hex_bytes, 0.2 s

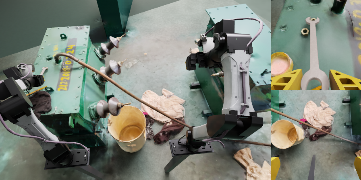R 284 527 492, -3 88 47, 100 -1 9, 94. L -615 757 608, -10 62 78, 99 -3 15, 34. Camera 836, -1 83 56, 100 2 0

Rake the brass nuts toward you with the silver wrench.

8008008008008008000007D38A37357C1893825C16
